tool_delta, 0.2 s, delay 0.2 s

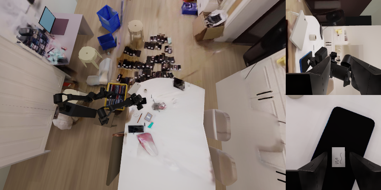R -32 1158 217, 38 90 22, 49 0 -87, 33. L -305 1032 283, 96 -1 27, 0 -100 -1, 30. Camera 1182, 1 97 24, 100 -1 0

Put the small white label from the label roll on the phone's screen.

R503500488500500500518 L500500500500500500501
